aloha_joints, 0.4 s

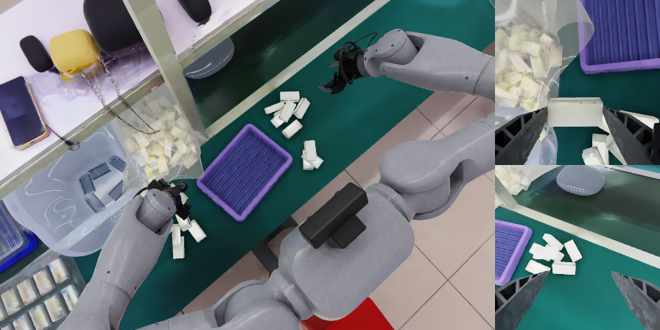R joints -43 17 15 -114 77 26 15, 347 -393 191, 49 22 -84, 39 -92 -1, 82. L joints -21 -29 54 -116 -44 30 -19, 367 205 119, 25 -21 -94, -97 -12 -23, 68. Camera 120 124 1089, 18 -15 -97, -64 -77 0
[-0.372, -0.502, 0.944, -2.024, -0.767, 0.529, -0.329, 0.82, -0.758, 0.300, 0.259, -1.983, 1.345, 0.459, 0.266, 0.99]

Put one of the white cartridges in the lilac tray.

[-0.267, -0.810, 0.873, -1.990, -1.150, 0.672, -0.020, 0.70, -0.758, 0.300, 0.259, -1.983, 1.345, 0.459, 0.266, 0.99]
